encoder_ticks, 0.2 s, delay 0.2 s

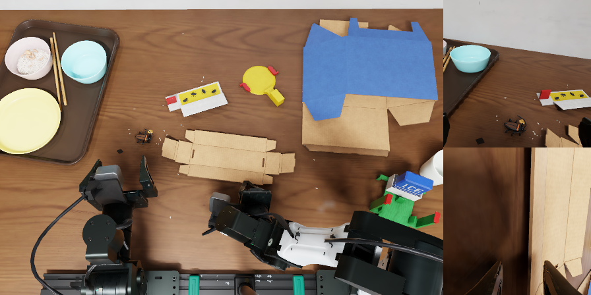R joints 69 99 30 11 39 -33, 221 -5 22, 74 13 -66, 68 -9 73, 27. L joints 1 2 1 -8 -1 -6, 243 261 170, 99 5 -16, 7 -99 9, 90. Camera 18 52 908, 33 1 -94, 0 -100 -1
2830,3176,2386,2176,2494,1677,27,2060,2066,2057,1956,2041,1982,90

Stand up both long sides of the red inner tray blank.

2765,3199,2383,2229,2448,1612,26,2060,2066,2057,1956,2041,1982,90
